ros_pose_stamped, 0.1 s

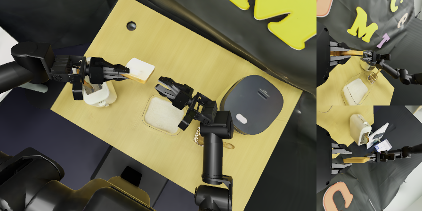R 424 100 338, 2 100 0, 63 -1 78, 33. L 387 232 368, 47 -85 -24, -61 -11 -79, 14. Camera 297 39 1029, 7 4 -100, 50 -87 0
right_pose: {position: {x: 0.4235, y: 0.1003, z: 0.3380}, orientation: {x: -0.242, y: -0.665, z: -0.669, w: 0.228}}
right_gripper: {position: 0.0326}
left_pose: {position: {x: 0.3867, y: 0.2318, z: 0.3678}, orientation: {x: 0.421, y: -0.665, z: 0.616, w: 0.038}}
left_gripper: {position: 0.0143}

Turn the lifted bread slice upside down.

right_pose: {position: {x: 0.4268, y: 0.1133, z: 0.3410}, orientation: {x: -0.223, y: -0.672, z: -0.668, w: 0.231}}
right_gripper: {position: 0.0319}
left_pose: {position: {x: 0.3913, y: 0.2257, z: 0.3664}, orientation: {x: 0.389, y: -0.699, z: 0.598, w: 0.049}}
left_gripper: {position: 0.0123}
